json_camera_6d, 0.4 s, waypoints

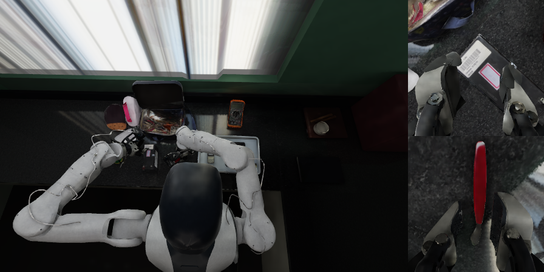R -152 137 1192, -26 56 79, -65 -70 28, 28. L -331 57 1069, 46 -10 88, 68 68 -28, 36. Camera 1182, -1 -36 -93
{"right": {"position": [-0.152, 0.137, 1.192], "rotation": [-0.716, 0.441, -0.541, -0.650, -0.705, 0.285], "gripper": 0.028}, "left": {"position": [-0.331, 0.057, 1.069], "rotation": [0.574, -0.724, -0.382, 0.676, 0.682, -0.278], "gripper": 0.036}}

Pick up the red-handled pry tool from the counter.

{"right": {"position": [-0.152, 0.139, 1.205], "rotation": [-0.720, 0.445, -0.532, -0.648, -0.707, 0.285], "gripper": 0.028}, "left": {"position": [-0.331, 0.057, 1.069], "rotation": [0.574, -0.725, -0.382, 0.676, 0.682, -0.278], "gripper": 0.036}}
